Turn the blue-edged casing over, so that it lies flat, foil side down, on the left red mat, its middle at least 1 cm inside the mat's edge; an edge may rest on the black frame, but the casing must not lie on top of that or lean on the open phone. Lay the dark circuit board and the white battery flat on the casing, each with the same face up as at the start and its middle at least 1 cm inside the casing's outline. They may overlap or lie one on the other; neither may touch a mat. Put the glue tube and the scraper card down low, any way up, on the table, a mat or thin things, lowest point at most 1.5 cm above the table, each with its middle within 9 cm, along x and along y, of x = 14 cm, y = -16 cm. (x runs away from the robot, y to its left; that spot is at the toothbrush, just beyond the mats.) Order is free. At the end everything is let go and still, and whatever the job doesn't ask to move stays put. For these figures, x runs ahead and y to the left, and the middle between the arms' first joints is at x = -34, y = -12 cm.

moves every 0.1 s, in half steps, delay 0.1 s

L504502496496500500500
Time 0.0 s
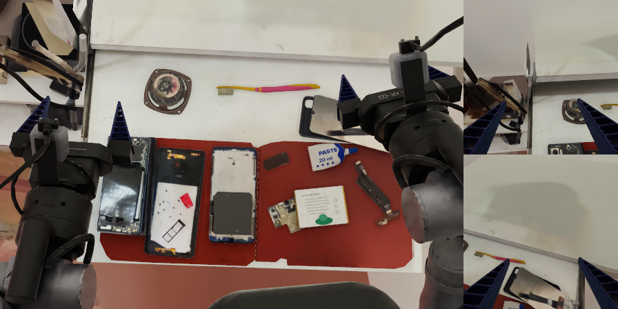C578 R554724330481556581597498524104e571722226 L446728319508528596600500491104e441720189

L510504493490500499500
L523502487480502497500e475502523
L531502484472502496500e460502538
L537502480468504498500
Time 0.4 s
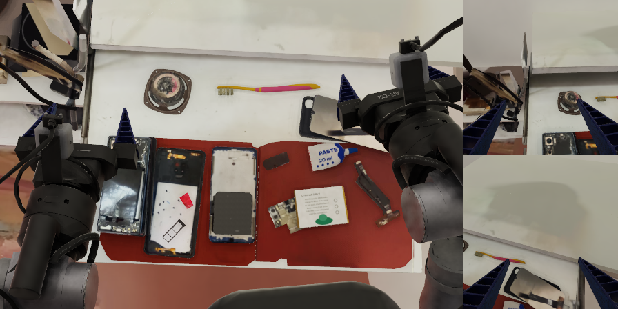C578 R554724330481556581597498524104e571722226 L450730316509543590600497492104e439721193

L543502477466504496500
L543502477466504496500e469502582
L543502477464504496500e462494594
L541504476464506498500
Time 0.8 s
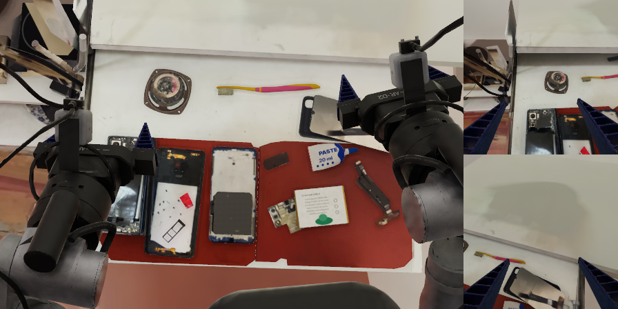C578 R554724330481556581597498524104e571722226 L458733310512565575599491492104e435721208

L543504479464504496500
L541508476462504496500e488480597
L543508477462504496500e442452599
L535508478464504498500
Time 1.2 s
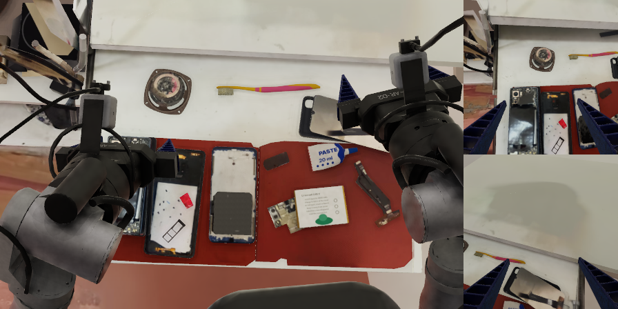C578 R554724330481556581597498524104e571722226 L467735304517583553598484493104e429715228

L535510476464504500500
L533510476462504500500e453422585
L533510476462504500500e478432575
L540516474466502502500
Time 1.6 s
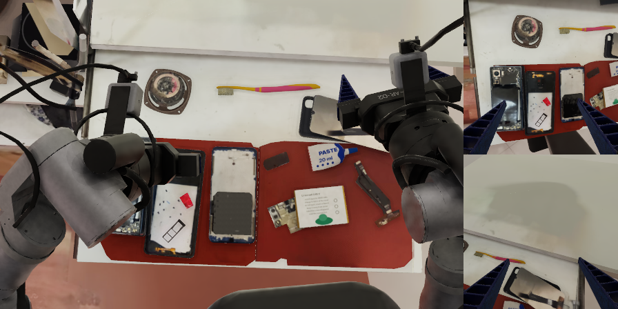C578 R554724330481556581597498524104e571722226 L475737298520594527598481495104e420703245

L548524469470502504500
L552532465477502509493e527476544
L548534467485502513493e532482538
L546534467487504511495
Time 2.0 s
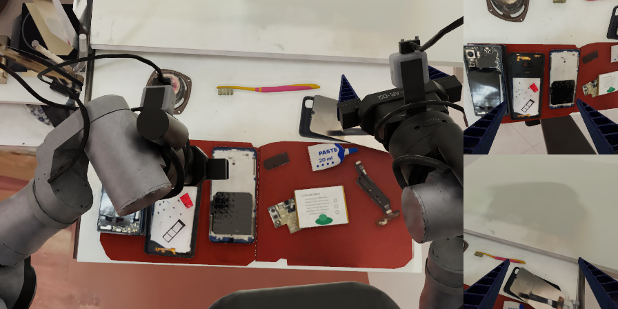C578 R554724330481556581597498524104e571722226 L485743291515598511599485498098e425697255

L546536467489504511492
L544538469491502514493e542490529
L542534470493502514500e538482530
L527524482495502510500
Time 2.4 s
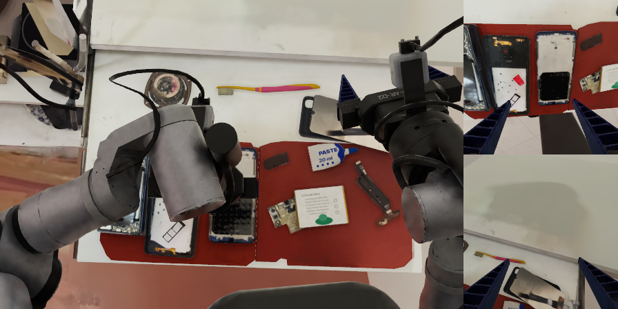C578 R554724330481556581597498524104e571722226 L494750285506600504600494497090e432696260

L521524485496502506500
L517524489496500506500e515484517
L517522489498500506500e509474523
L508516494
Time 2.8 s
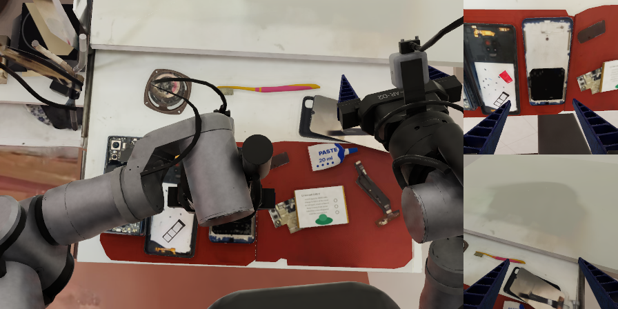C578 R554724330481556581597498524104e571722226 L498755282503600501600497497090e437694263

L506514494498500504500
L508512494
L506508496e499470520
L504510498e495462524
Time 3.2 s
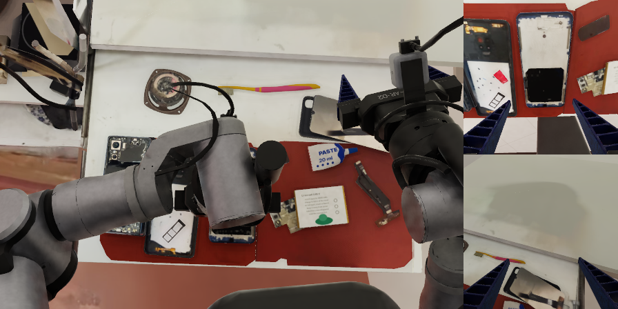C578 R554724330481556581597498524104e571722226 L500757280502600499600498497090e438692264

L496512504
L500514500
L500508500
L500504498e502488508
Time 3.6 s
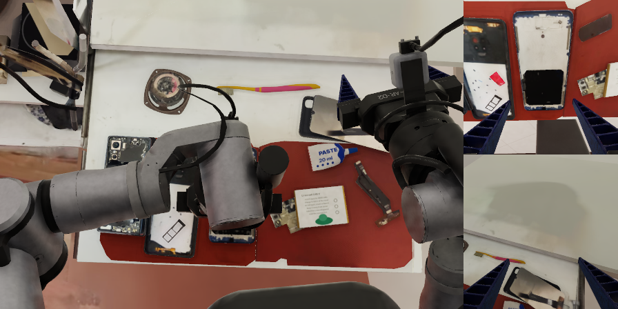C578 R554724330481556581597498524104e571722226 L500759281501600500600499497090e437689267

Le502486508
hold
hold
hold
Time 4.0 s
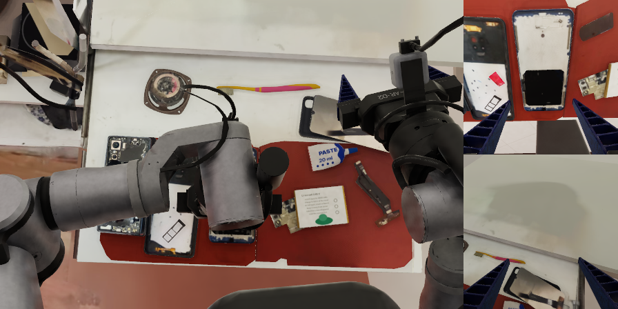C578 R554724330481556581597498524104e571722226 L500760280501600500600499497090e437687267

L502504504500502502500
L502510506
L502510506
L502510508e503484510
L504512508e505482510
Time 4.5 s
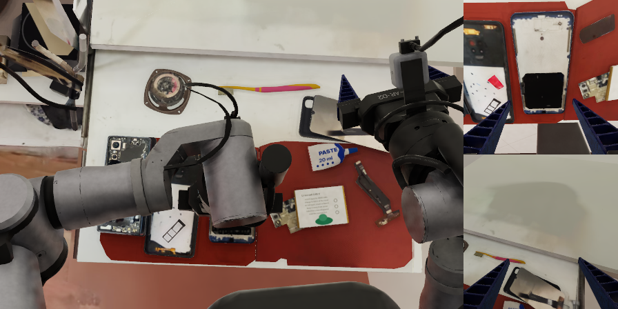C578 R554724330481556581597498524104e571722226 L501761281501600500600499496090e438687268

L497510510
L500510506
L502510506
L502510506
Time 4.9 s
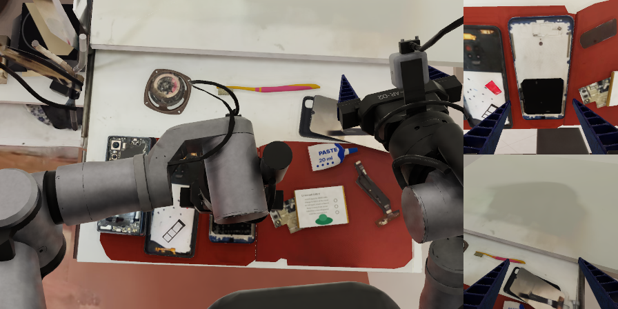C578 R554724330481556581597498524104e571722226 L501763283500600500600500496090e439686269

L502510508
L504512508498500502500e510492507
L502512506e508492506
L500510504
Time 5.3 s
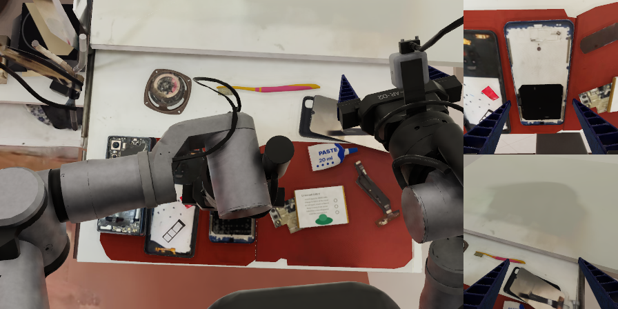C578 R554724330481556581597498524104e571722226 L501765284499600499600501496090e440685269

L500512500
L500512500
L498514500
L498512500
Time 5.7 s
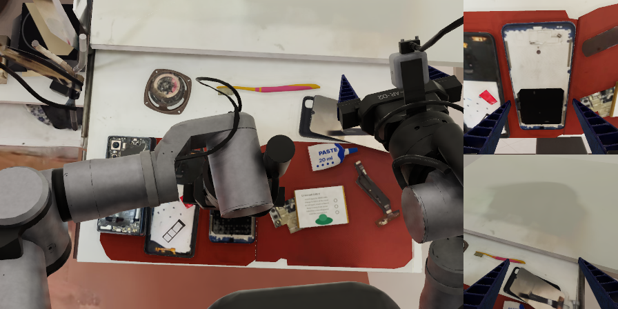C578 R554724330481556581597498524104e571722226 L501767284499600499600501496090e441686269

L500510500
L500510500
L500510500
L500500500
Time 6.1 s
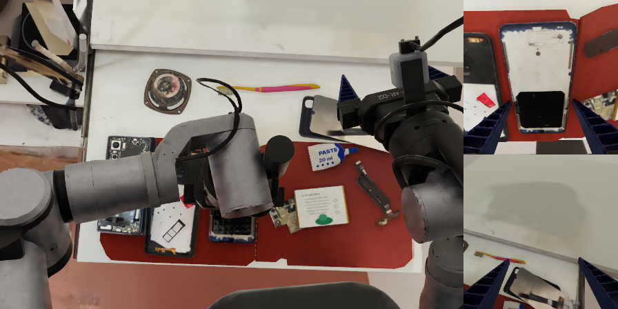C578 R554724330481556581597498524104e571722226 L501768284499600499600500496089e441686269

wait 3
L500498500
hold
L500498500500500500470
L500498500500500500470
L500498500500500500483
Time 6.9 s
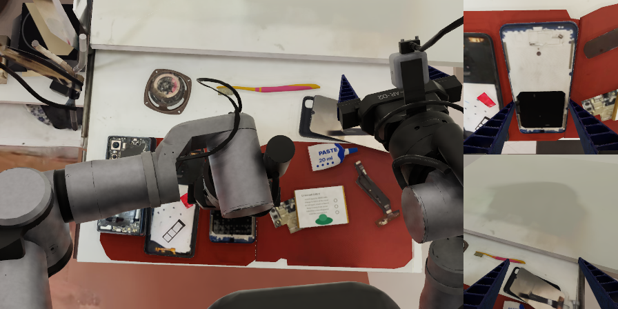C578 R554724330481556581597498524104e571722226 L501768284499600499600501496076e441686269

L500500500500500500484
L500500500500500500484
L500500500500500500484
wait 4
R496500496498498504500 L500494500
R490500493494496508500 L500488500
R483502487487494515500e543490517 L500476502501500490490
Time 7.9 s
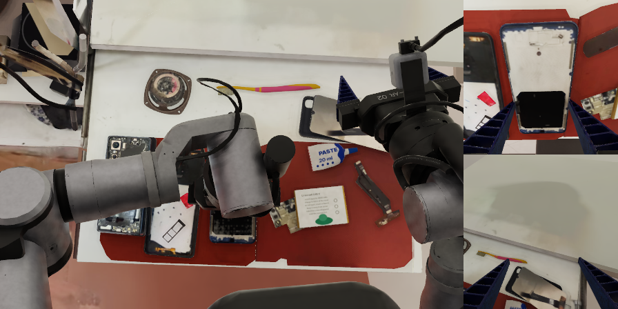C578 R552724329478557579597502525104e573722227 L501767284499600499600501496076e440685269

R475502480483490521500e557486519 L502470502501500484490
R473506476481486523500 L502468502501498476490
R471504476478486527500 L506468500500498468490
R471504474478488529500e539486518 L500468502500498464490
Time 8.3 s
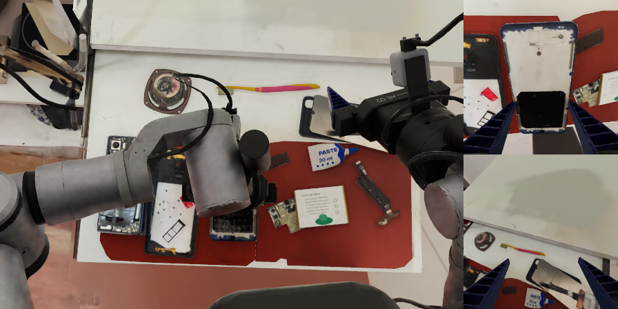C578 R545725324460562568592523533104e580719230 L502760285516599500599484497076e430684266

R471502476478488529500e549482513 L502468502500498462490
R471504476478486527500 L502468502500496462490
R471502478478486529500 L502470502500496462490
R469504474476488529500e529486510 L500470502500496462490
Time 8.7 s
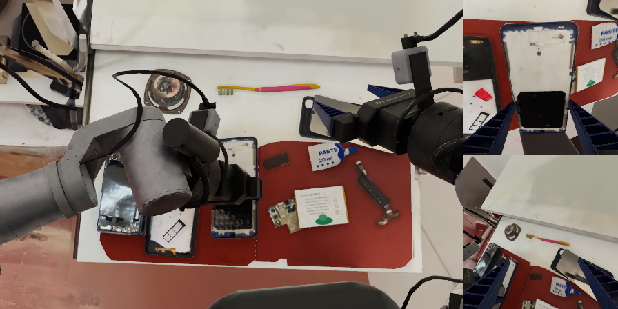C578 R538725319440561553580547536104e586717233 L502754286543590501590457498076e416685257

R469504474476488529500e536486506 L500470504502496464490
R469506474476486527500 L500470504502496464490e459520443
R467504476476486529500 L500468504500496462490e467524442
R467502476478486529500 L498470506500496462490
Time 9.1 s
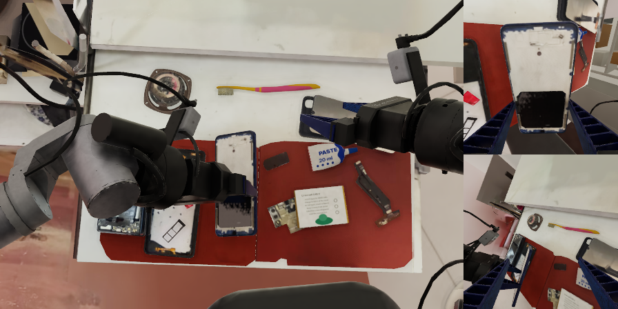C578 R531725313424554536564569534104e589715235 L503747286566575502575434498076e406688247

R467504474476486529500e510494505 L495472510500494464490
R468504472476486529500e516492505 L496472508498494464490
R469506476478486529500 L494472508500494464490
R465502476478486531500 L496472508500494464490
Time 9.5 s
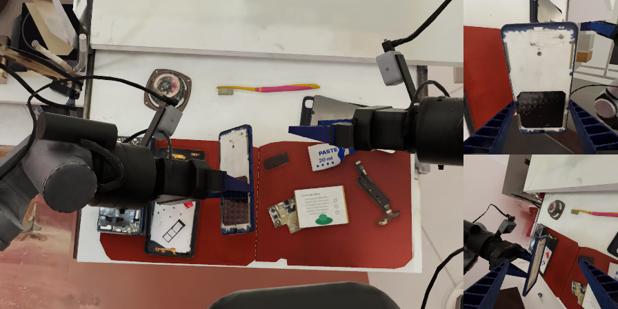C578 R524726307410540519544586527104e589715237 L503740287584555504555416499076e403693237

R466502472476486529500 L496472508500496464490
R466504472476484529500e497496512 L496472508500496464490
R466502472476484529500e501494514 L496474508498494464490
R467506476476486527500 L496474508498494464490
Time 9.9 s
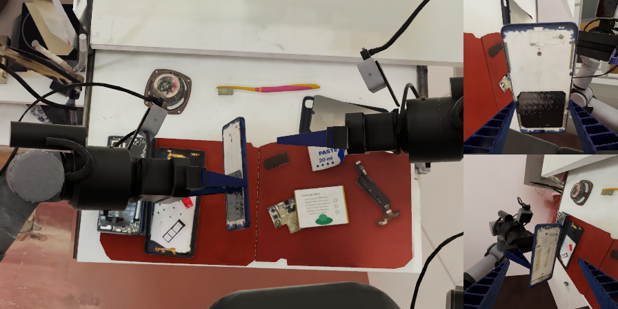C578 R517726301402522504522596516104e586715239 L503733287595530506530405499076e406700230

R465504474476486529500 L494472508498496464490
R459502476478488525500 L494474508500496466490
R459502482485490519500e491498514 L496480508500496472490
R471500486491494512500e507494510 L498490504499496484490
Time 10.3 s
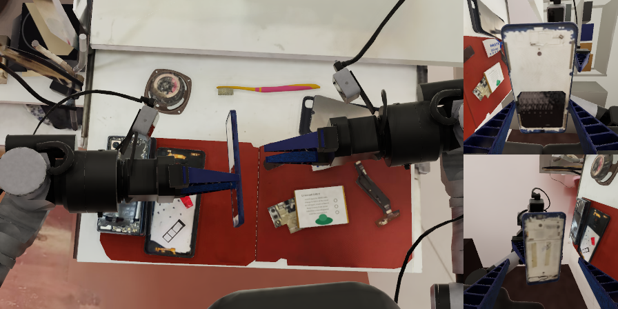C578 R509725297400503493503600503104e583715242 L503727288600506507506400499076e411706227

R476506495494498504494 L498496502498498492490
R476502497498498502494 L498498502498500494490
R476500499 L498498502500498496490
R480500499500500502500 L498496504500498496490
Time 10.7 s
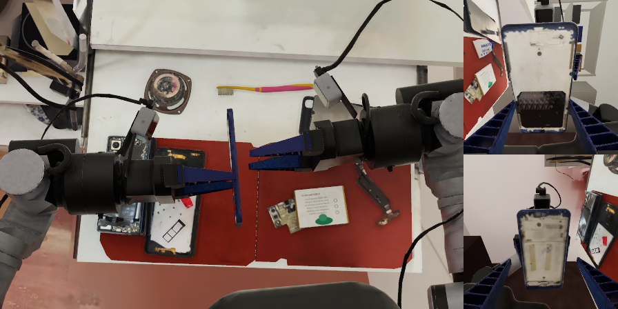C578 R505726296400501492501600501099e583715243 L502726289600502508502400500076e413708226

R482500499e508496502
R488500499e514494503
R490504497
R488500499 Le508506496
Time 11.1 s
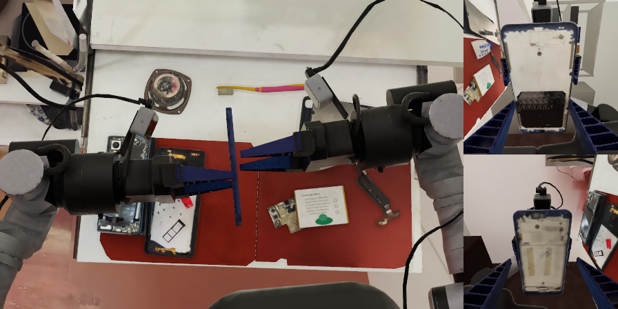C578 R502726295400500492500600500099e583715243 L502726289600500508500400500076e413709226

R486500499 Le508506496
R488500499
R494500500
hold
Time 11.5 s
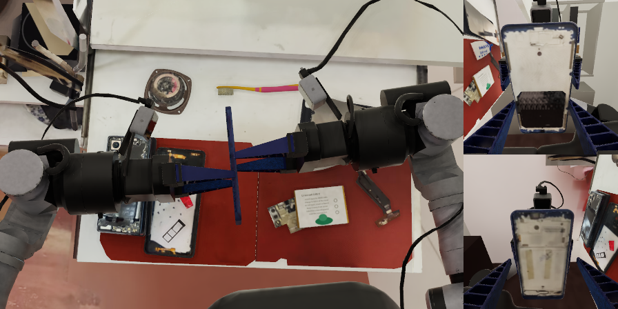C578 R500726295400500491500600501099e582715243 L502726289600500508500400500076e414709225

hold
hold
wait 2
R494500500498500500488
R490500499498500500488
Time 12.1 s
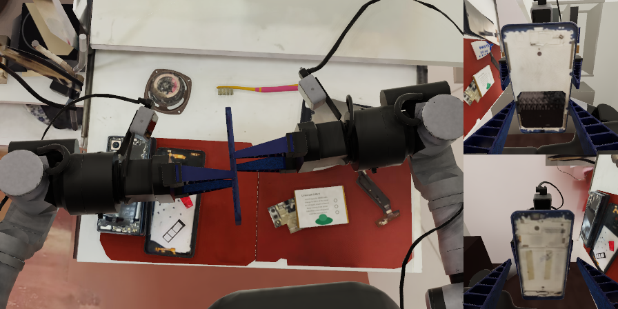C578 R500726295400500492500600500094e582715243 L502726289600500508500400500076e414709225

R492498500500500500466
R498498500502500500471
R500500500500500500483
R500500500500500500484
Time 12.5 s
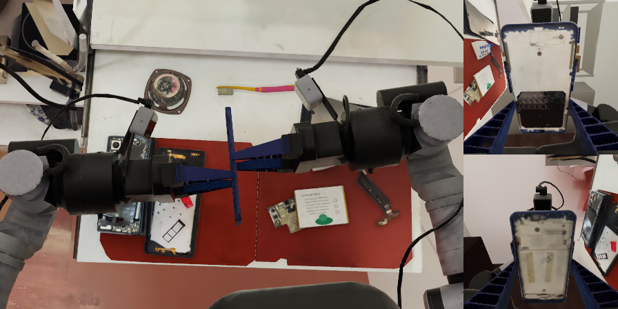C578 R499726295400500492500600500077e582715243 L502726289600500508500400500076e414709225

R500500500500500500484
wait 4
L500498500500500498520
L500498500500500498520
L500500500500500500514
hold
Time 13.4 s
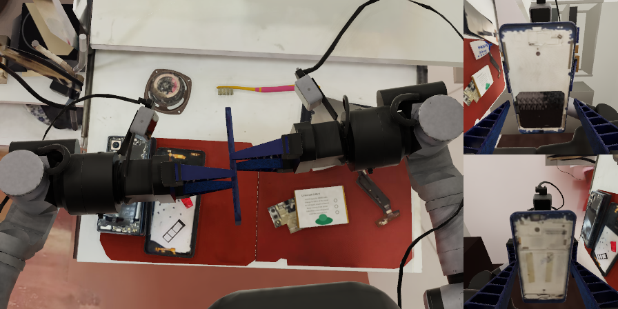C578 R499726295400500492500600500077e582715243 L502725289600499508499400500095e414709225

hold
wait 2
L490500499
R500502500 L478500497
R500508500501500490490 L454500497500500502500
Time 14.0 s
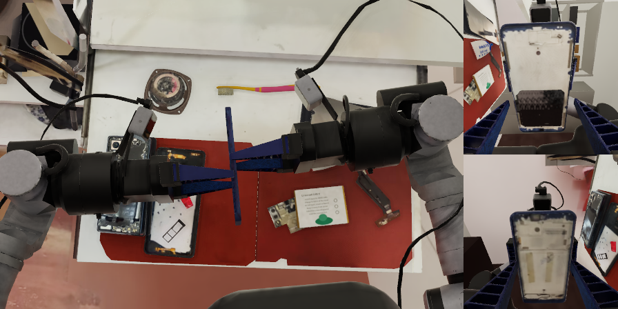C578 R499726295400500492500600500077e582715243 L500725288600500508500400500095e413709225

R500514498501500482490 L434500496500500506500
R500506498503500490490 L456500501
R500512498501502486490 L458498500499498510500
R500520500501502478490 L440496496499500514500
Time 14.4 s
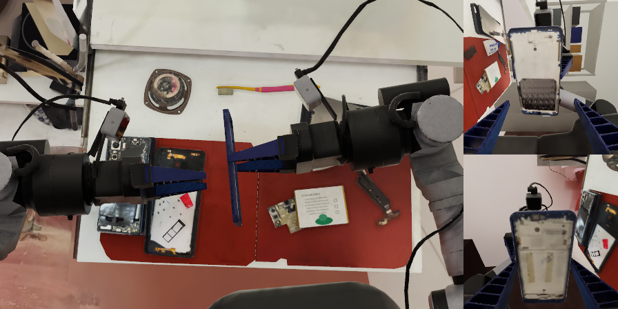C578 R498729295401511493511599499077e584715243 L490726288600505508505400501095e408704224

R500516498501502476490 L432494498499500516500
R500518496501502476490 L436494498497500518500
R500520496501500476490 L432492498499500522500
R500520496502500474490 L430492498499500524500
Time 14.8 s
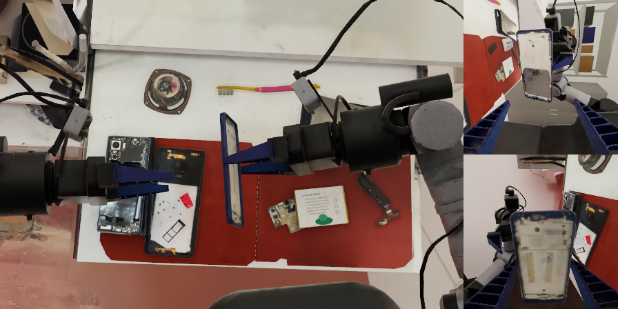C578 R499733294404528494529596499077e588714242 L475725288598519508519402502095e400697222

R498518498504502474490 L430494496499500524500e470462492
R498516498504502474490 L430494496499500522500e476464493
R500518498502500474490 L430492498499500522500
R500520498502500472490 L428494500499500524500
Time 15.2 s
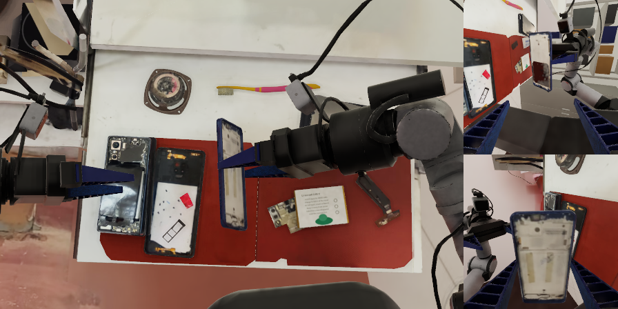C578 R499738294412547495547588499077e590712245 L461723287593535508535406503095e394688221

R500524496502502468490 L428494500499500524500
R498514496501500478490 L450494501499500516500
R498516496501498476490 L468496502499498510500
R504530496502500464490 L472498500499500510500
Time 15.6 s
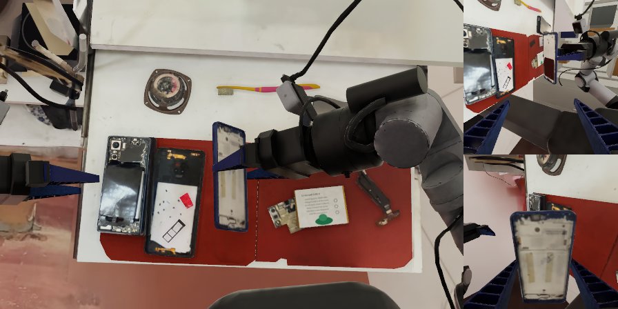C578 R499742294422563497563578498077e590709249 L450722287588547508547412504095e390681220

R500528492502500460490 L480498501500500506500
R500528492502500460490 L494498502
R500528494502500462490
R500528494500500462490
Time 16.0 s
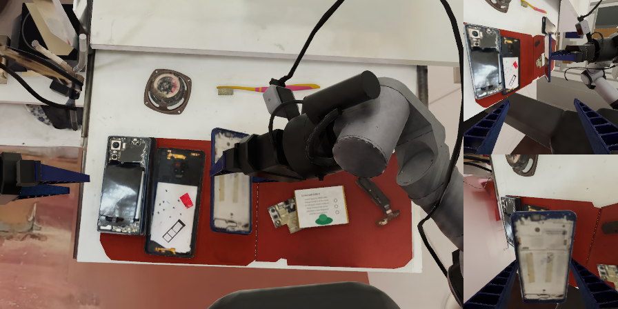C578 R499749293443582499582557497077e585706257 L448722287587549508549413504095e390679220

R502528494500500460490
R502530496500500460490
R502530496500502460490
R504530496500502460490
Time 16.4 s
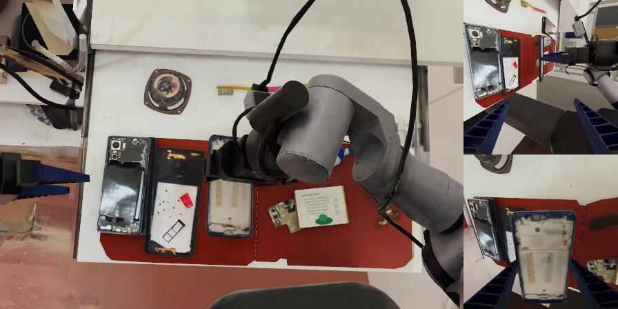C578 R499755292469595500595531495077e575701266 L448722287587549508549413504095e390679220

R504530496500502462490e445460545
R504530498500502462490e445454545
R506530502502500470490
R506526500501500478490
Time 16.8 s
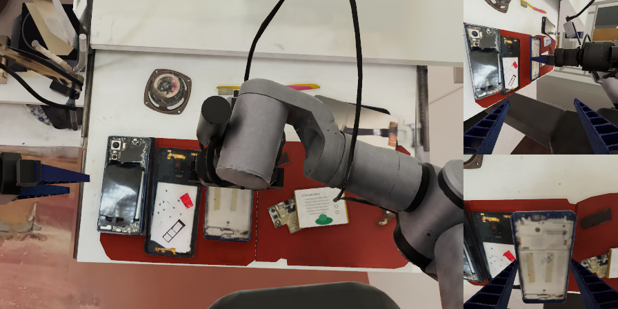C578 R499761291492600500600508495077e565696273 L448722287587549508549413504095e390679220

R508522500501502484490
R504516500500500492490e493474520
R506514502e505470520
R508512508
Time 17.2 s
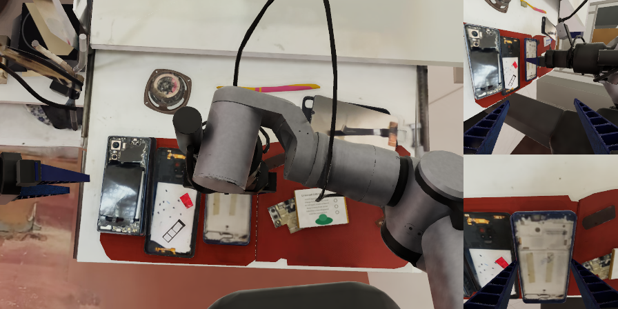C578 R500765291499600501600501494077e560693274 L448722287587549508549413504095e390679220

R502512502
R502510502
R502510500e499484510
R502512500e499482512
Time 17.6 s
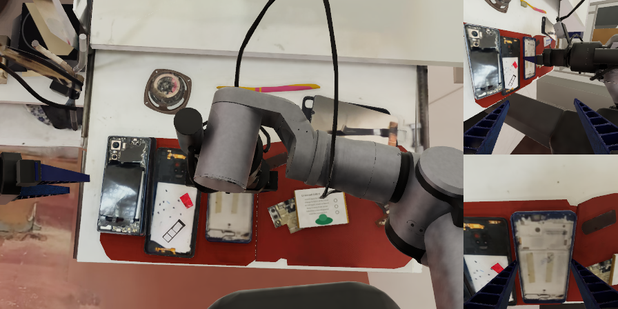C578 R499767290499600500600501494077e561692276 L448722287587549508549413504095e390679220

R504506506
R502502502
hold
hold
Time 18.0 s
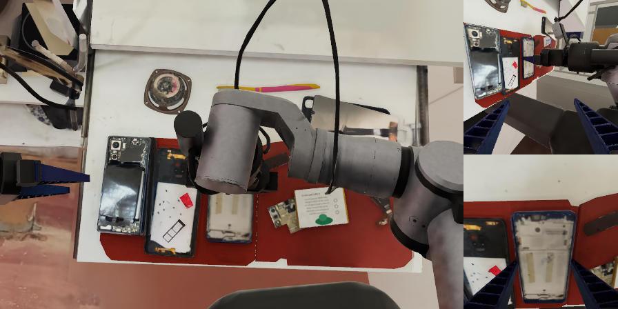C578 R500768291499600501600501494077e561690277 L448722287587549508549413504095e390679220

hold
R500500502500502498514
R500498502500502498511
R502498500500500500508
hold
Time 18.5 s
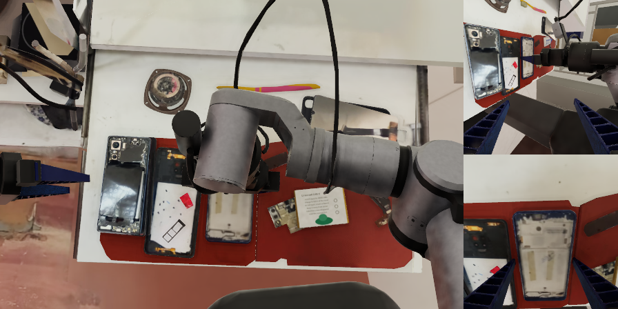C578 R500768291499600501600501494087e561690277 L448722287587549508549413504095e390679220

hold
hold
R500494500
R500486500
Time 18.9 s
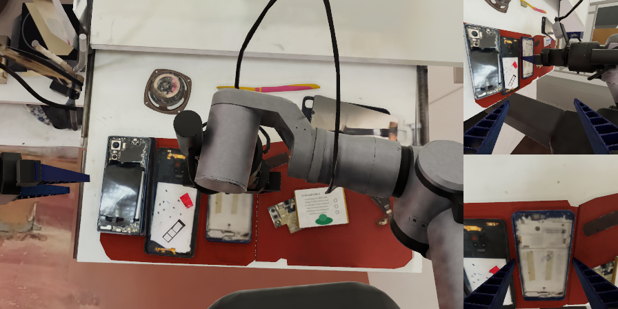C578 R500767291500600500600500494087e561689277 L448722287587549508549413504095e390679220

R504474502500492500500
R510468505500486500500
R515468509502476500500e515468519
R521472509502468500500e517464519
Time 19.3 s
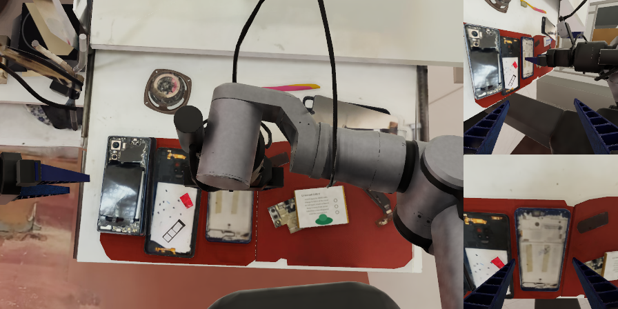C578 R502762291500600500600500504087e563687279 L448722287587549508549413504095e390679220

R523480511502464500500
R523484509500462500500
R527490510500462500500
R531494512502462500500
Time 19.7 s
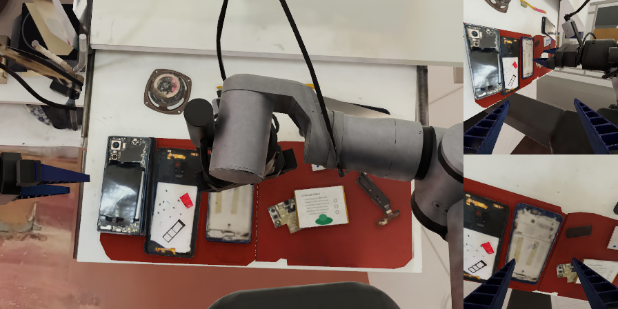C578 R507758293500600500595500532087e567682281 L448722287587549508549413504095e390679220

R531498510502462500492
R529498510500462500492
R529500510500462500491e522478505
R529500512500462500495e524478505
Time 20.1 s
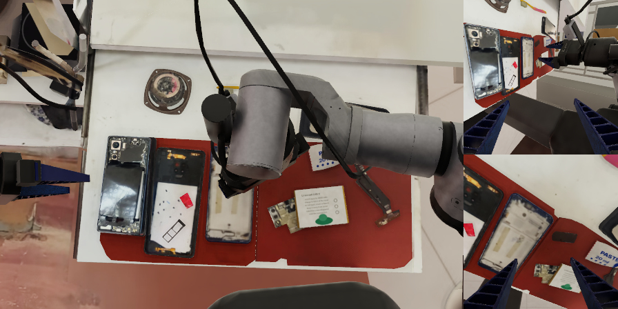C578 R514758295500600500582500557078e572679282 L448722287587549508549413504095e390679220

R531498512500460500493
R529500512500462500495
R529500512502462500492
R529500510500462502494
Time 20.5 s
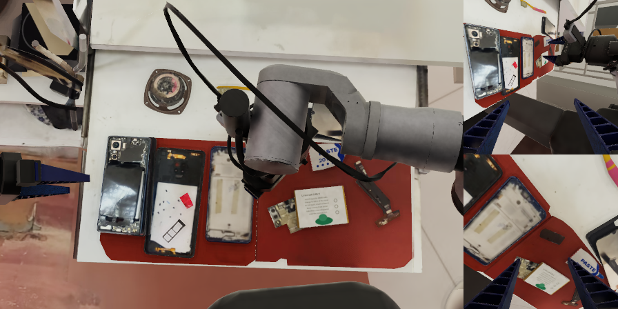C578 R521758298501600500562500579070e577676282 L448722287587549508549413504095e390679220

R529500510500462502493
R531500510500464500495
R532500508500462500493
R531500510500462500495
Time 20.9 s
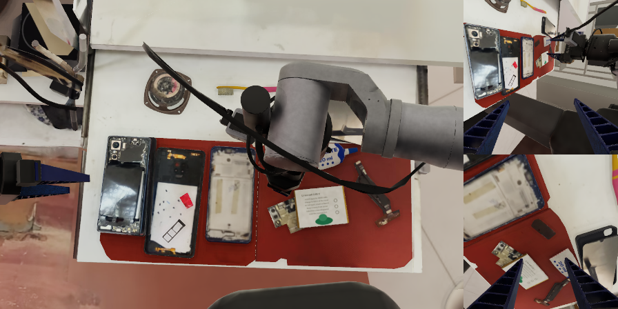C578 R528758300501600500537500593062e582673281 L448722287587549508549413504095e390679220

R529502510500462500493
R530502508500462502495
R528504508500466502495
R526506506500472500500
